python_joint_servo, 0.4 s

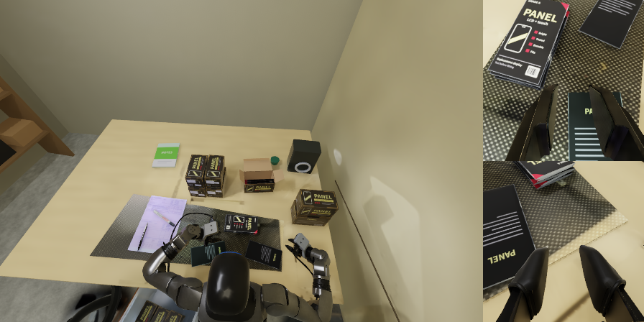R joints 10 -60 -28 -5 30 17 70, 233 -255 63, 51 66 -55, 79 -62 -1, 29. L joints -42 72 -24 -27 -48 45 -46, 248 75 96, 16 -73 -66, -98 -21 -1, 29. Camera -72 -17 1042, 64 0 -77, 2 -100 2
right.servo_j([0.169, -1.048, -0.484, -0.079, 0.531, 0.298, 1.230])
right.gripper.move(0.029)
left.servo_j([-0.736, 1.248, -0.425, -0.464, -0.836, 0.784, -0.808])
left.gripper.move(0.029)

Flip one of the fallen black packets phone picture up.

right.servo_j([-0.041, -1.198, -0.275, -0.022, 0.472, 0.325, 1.309])
right.gripper.move(0.015)
left.servo_j([-1.113, 0.935, -0.777, -0.344, -0.625, 0.988, -0.884])
left.gripper.move(0.015)
